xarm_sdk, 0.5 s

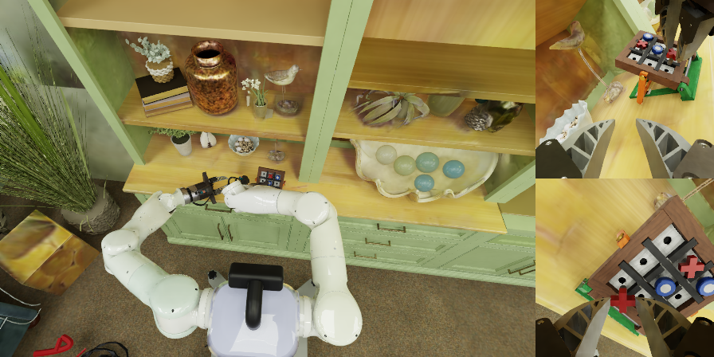R 556 42 93, 58 -21 -78, 39 -77 50, 22. L 576 197 111, 58 -78 -24, -72 -35 -60, 19. Camera -100 -33 1222, 54 3 -84, 7 -100 1
right.set_servo_cartesian([556.1, 41.7, 92.8, 147.4, -21.4, 40.2])
right.set_gripper_position(239)
left.set_servo_cartesian([576.5, 196.6, 110.8, -111.6, -49.7, -126.4])
left.set_gripper_position(211)

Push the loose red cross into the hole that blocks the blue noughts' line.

right.set_servo_cartesian([562.9, 42.1, 85.3, 148.7, -20.3, 39.9])
right.set_gripper_position(0)
left.set_servo_cartesian([576.6, 196.8, 110.7, -111.6, -49.7, -126.4])
left.set_gripper_position(215)
